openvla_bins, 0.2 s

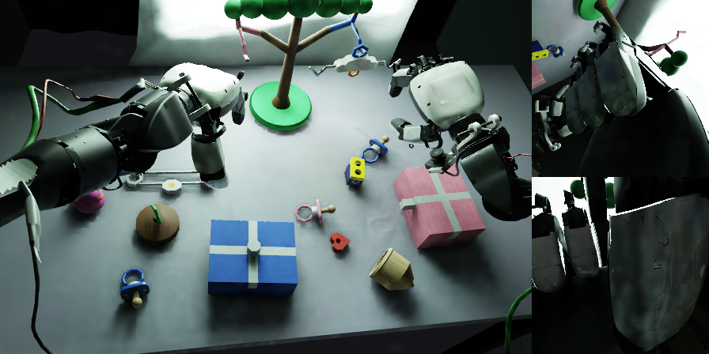R 217 -118 760, -47 -5 88, 9 99 11, 32, tips 15 100 78, 14 42 83, 21 74 13, 40 72 5, 56 71 -7. L -61 -44 670, 49 54 69, 20 -84 51, 95, tips 19 -129 80, 21 -9 84, 20 -73 15, 36 -72 4, 53 -71 -8. Camera 702, 11 -55 -83

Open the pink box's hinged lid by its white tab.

130 150 128 102 135 123 82 128 128 128 128 128 128 128 128 128 128 128 128 128 128 128 128 128 128 128 128 128 255 128 128 128 128 128 128 128 128 128 128 128 128 128 128 128
